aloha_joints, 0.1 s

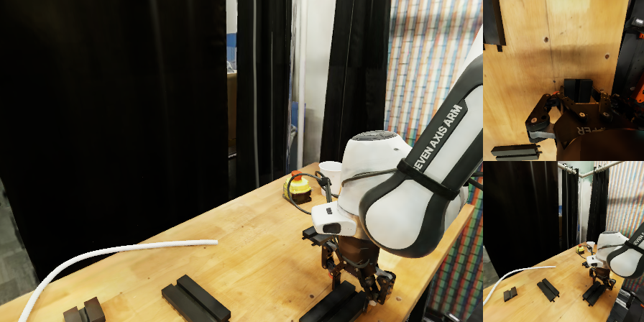R joints -12 -4 24 -165 5 161 -88, 348 67 9, 0 -1 -100, -100 -9 0, 64. Camera 87 492 482, 78 -51 -35, -56 -83 -4
[-0.203, -0.075, 0.420, -2.877, 0.084, 2.815, -1.534, 0.76]

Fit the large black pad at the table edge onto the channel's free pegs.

[-0.201, -0.070, 0.417, -2.868, 0.098, 2.806, -1.547, 0.28]
